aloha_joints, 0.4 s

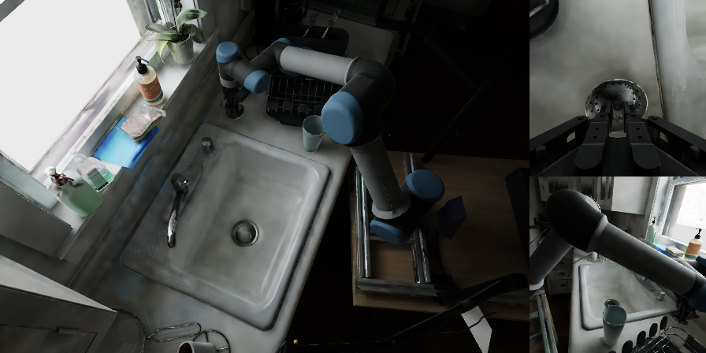R joints -218 -51 73 -112 -90 172, 660 -344 62, 0 0 -100, 50 87 0, 12. Camera 475 498 1142, 3 -45 -89, -100 -8 0
[-3.805, -0.893, 1.272, -1.955, -1.568, 3.002, 0.14]

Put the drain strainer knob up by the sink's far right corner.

[-3.808, -0.884, 1.270, -1.958, -1.568, 2.999, 0.00]
